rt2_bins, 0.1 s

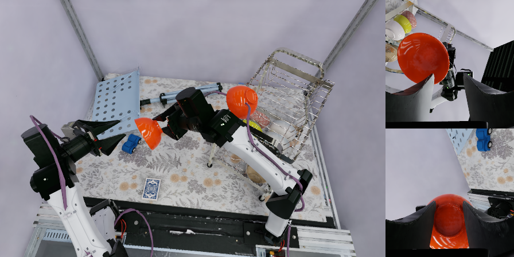R 265 129 337, 47 64 -60, -40 -46 -80, 45. L 200 243 386, 81 -54 -21, 38 22 90, 46. Camera -123 6 954, 52 2 -85, 8 -100 2

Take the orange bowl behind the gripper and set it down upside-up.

0 128 128 129 128 128 128 255 134 122 124 127 128 124 121
